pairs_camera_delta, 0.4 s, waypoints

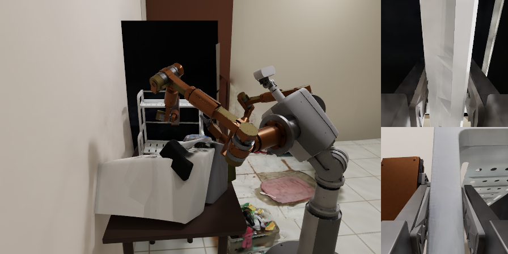R 70 -63 1739, -69 -67 -26, -6 -31 95, 16. L -85 -129 1723, 1 -31 95, 1 -95 -31, 16. Base. Camera 779, 0 -94 -34

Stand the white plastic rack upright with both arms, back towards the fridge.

R: position x=+0 y=+2 z=+1 rotation rx=+0.2 ry=+0.0 rz=+0.3 grip=-16 | L: position x=+1 y=+2 z=+1 rotation rx=+0.2 ry=+0.0 rz=+0.2 grip=-16
